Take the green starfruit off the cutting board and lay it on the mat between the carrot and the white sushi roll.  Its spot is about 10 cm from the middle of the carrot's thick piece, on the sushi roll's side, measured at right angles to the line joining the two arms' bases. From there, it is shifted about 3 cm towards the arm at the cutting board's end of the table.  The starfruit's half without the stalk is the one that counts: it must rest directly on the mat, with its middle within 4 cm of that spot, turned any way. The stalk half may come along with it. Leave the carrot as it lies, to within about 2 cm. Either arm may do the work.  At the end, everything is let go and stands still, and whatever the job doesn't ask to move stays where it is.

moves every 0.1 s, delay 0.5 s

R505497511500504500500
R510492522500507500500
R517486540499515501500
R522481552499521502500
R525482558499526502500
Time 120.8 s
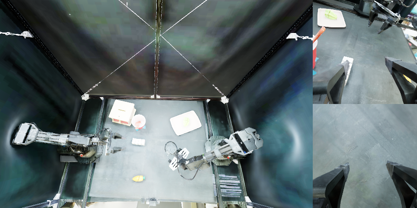C564 R531763282469590531572501570060 L455737296596527502510472405059

R527486558498528502500
R527490557498530503500
R527493555499530502500
R527495555499530502500
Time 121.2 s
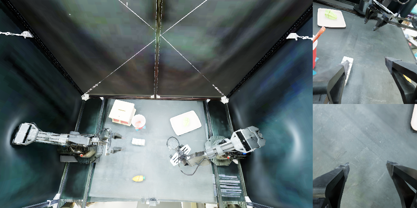C564 R535761291473590534579501562060 L455737296596527502510472405059

R526496555499529502500
R527498557499529502500
R528499558499529502500
R523502553499524502500
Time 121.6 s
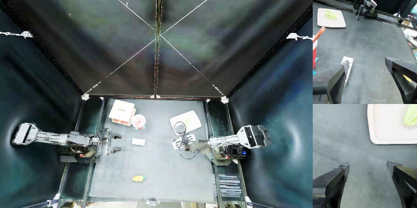C564 R546757314485590540596503528060 L455737296596527502510472405059

R517504547500519503500
R508507532500512503500
R502508520501508502500
R497504511501504501500
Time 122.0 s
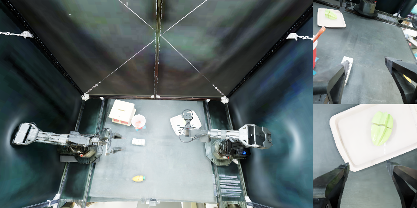C564 R558757333500591541600503494060 L455737296596527502510472405059

R495499506
R495496505
R496496505
R496496505
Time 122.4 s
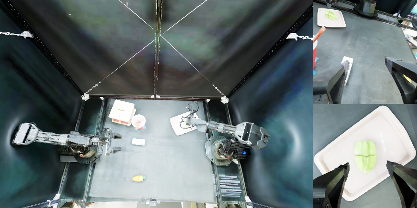C564 R564760344506592540597504476060 L455737296596527502510472405059

R496496505
R496495505
R496495505
R497497504
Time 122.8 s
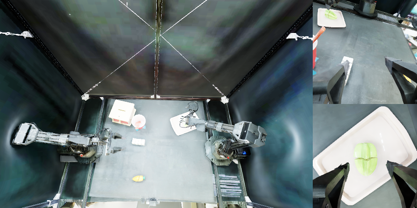C564 R564761345507592539597503475060 L455737296596527502510472405059

R497497503
R497497503
R497497503
R497497503
R498498503
R499498502
hold
R498499501
hold
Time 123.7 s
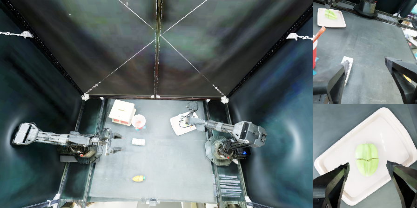C564 R563761345506591540597504475060 L455737296596527502510472405059

R501506500500497501500
R503512500500494502500
R505522501500495501500
R506528502
R505529502
R505528501
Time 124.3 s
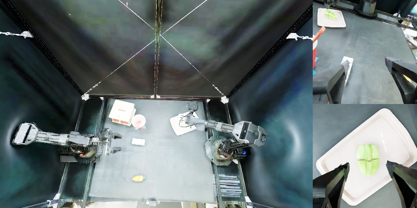C564 R563761346505591541597506475060 L455737296596527502510472405059

R505522500
R505518499
R505511498
R505506498
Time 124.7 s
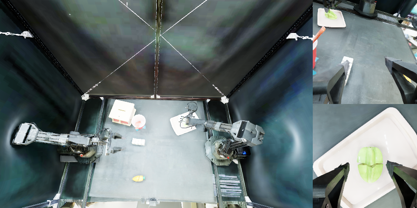C564 R563768348502591541597508479060 L455737296596527502510472405059

R506504498499500498460
R505504497499500499460
R505503497499500499474
R505503497499500499477
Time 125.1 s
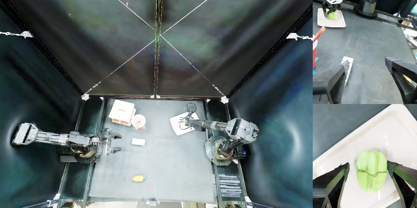C564 R563774348502591542598508479060 L455737296596527502510472405059

R505503497499500499478
R505503497499500499478
R504494496
R503484495
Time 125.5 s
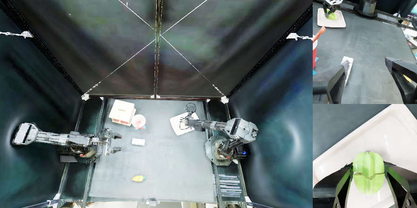C564 R563774349502591542598507479042 L455737296596527502510472405059

R494469489500494499490
R485457484500488500490
R469462471500479501490
R458472462500474502490
R454485457500470502490
R454491457500469502490
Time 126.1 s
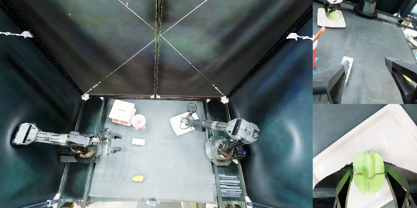C564 R564770348503591541598505480042 L455737296596527502510472405059

R456495459500469502490
R458496460500469501490
R459498461500469501490
R461499462499470501490
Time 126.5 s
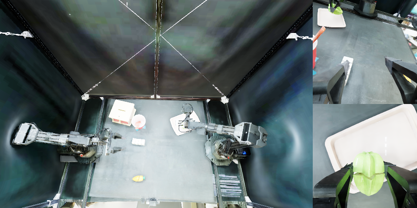C564 R554761339494591540600505504042 L455737296596527502510472405059

R461499462499470501490
R461498463499470501490
R461498461499469502490
R461498461499469502490
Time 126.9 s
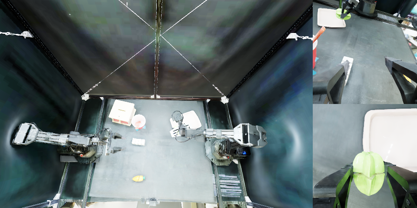C564 R539759326479591535591505541042 L455737296596527502510472405059

R460497460499470502490
R460497459499470502490
R459497457499470502490
R457496455498470502490
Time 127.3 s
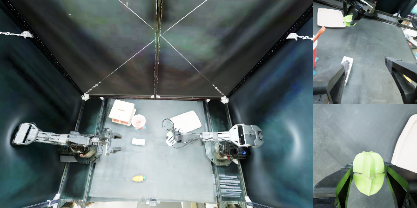C564 R526759314468591525570505572042 L455737296596527502510472405059

R455496453498471502490
R453495451498471502490
R451499447498473502490
R450501445498475502490
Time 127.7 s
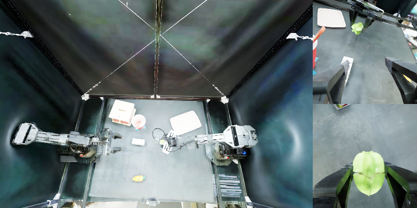C564 R511760300461591510533504594042 L455737296596527502510472405059

R455504450498485502490
R461505456498493502490
R471502467498498502490
R480499475
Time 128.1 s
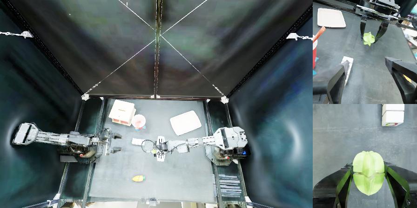C564 R494760286460592495497504600042 L455737296596527502510472405059

R489495484
R493492490
R495491493
R496490493
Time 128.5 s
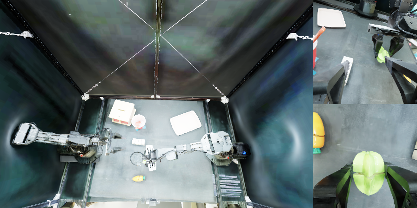C564 R482764273461592490485505599042 L455737296596527502510472405059

R497490493
R497491493
R497491493
R497491493
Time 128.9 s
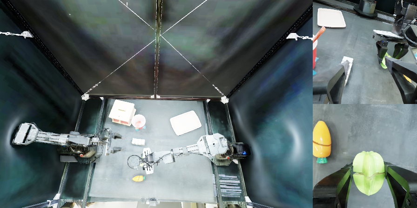C564 R478766270461592489485505599042 L455737296596527502510472405059

R497491493
R497491493
R497491493
R498492495
R498493497
R498493499
R499493499
R499494499
R499495500
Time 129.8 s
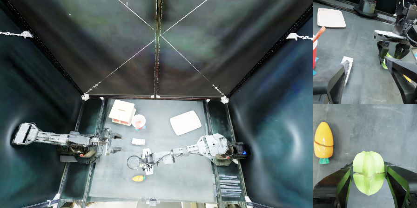C564 R478766268461591489484505599042 L455737296596527502510472405059

R499495500
R499495500
R499495500
R499495500
R499496501
R500497500
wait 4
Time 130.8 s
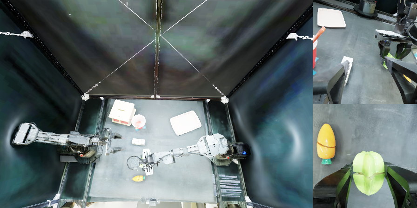C564 R478764268460591488484506599042 L455737296596527502510472405059

R501511505
R502521511
R503530513
R506538514
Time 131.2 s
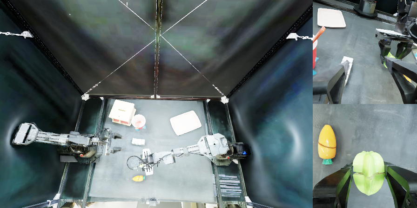C564 R478764268460591488484506599042 L455737296596527502510472405059

R507538513501500496490
R506533510501500496490
R506525507501501497490
R507520506501501497490
R507517506501500496518
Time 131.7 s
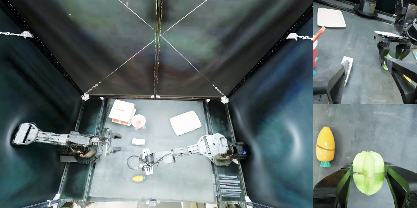C564 R477767269457589487483506598042 L455737296596527502510472405059

R507516505501500496518
R506515505500501496514
R506515505500501497500
R506515506501500496500
